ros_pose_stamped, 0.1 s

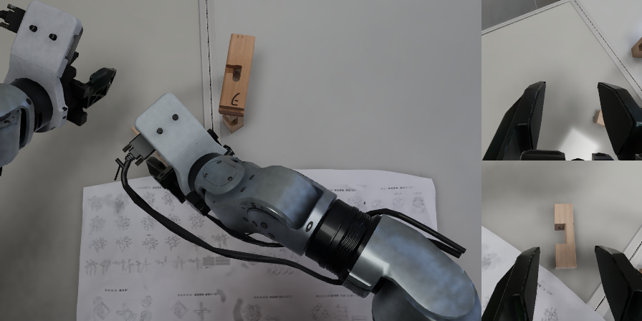R 335 93 51, 47 54 -70, 76 -65 0, 41. L 399 180 117, 72 -26 -64, -35 -94 0, 42. Camera 117 -12 708, 31 3 -95, 10 -99 0
right_pose: {position: {x: 0.3355, y: 0.0933, z: 0.0508}, orientation: {x: -0.838, y: -0.383, z: -0.354, w: 0.162}}
right_gripper: {position: 0.0411}
left_pose: {position: {x: 0.3986, y: 0.1801, z: 0.1166}, orientation: {x: 0.893, y: -0.159, z: 0.415, w: 0.074}}
left_gripper: {position: 0.0419}

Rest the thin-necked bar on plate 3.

right_pose: {position: {x: 0.3374, y: 0.0939, z: 0.0458}, orientation: {x: -0.835, y: -0.386, z: -0.353, w: 0.168}}
right_gripper: {position: 0.0426}
left_pose: {position: {x: 0.3989, y: 0.1804, z: 0.1166}, orientation: {x: 0.893, y: -0.160, z: 0.414, w: 0.074}}
left_gripper: {position: 0.0425}
